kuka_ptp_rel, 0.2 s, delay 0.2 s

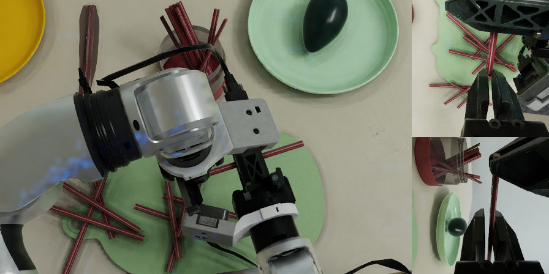R joints -34 -45 86 -38 -32 75 -22, 304 -47 106, 96 29 -1, 1 1 100, 6. L joints -103 21 -74 15 -86 92 -15, 257 3 115, 1 -6 -100, -95 -31 1, 5. Camera 26 -20 833, 36 2 -93, 0 -100 -2

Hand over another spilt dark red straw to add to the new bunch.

R: PTP_REL {A1 0.20, A2 0.10, A3 0.00, A4 0.40, A5 -0.15, A6 -0.20, A7 -0.49}
R: GRIP(0.0)
L: PTP_REL {A1 -3.36, A2 1.29, A3 -4.61, A4 -0.54, A5 -2.47, A6 -3.16, A7 -1.96}
L: GRIP(20.4)
